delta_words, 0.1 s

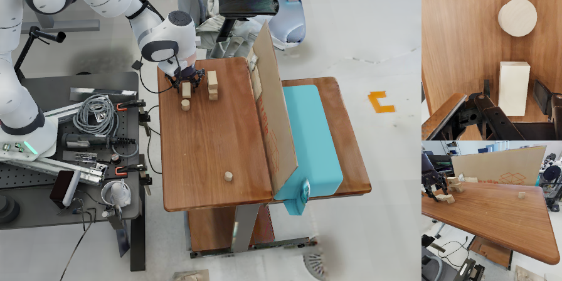R -90 1214 932, 1 100 0, 100 -1 4, 53. Camera 1226, 0 86 51, 100 0 0

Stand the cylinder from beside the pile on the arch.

R right 12 up 45 near 33 tipaway 0 open 35
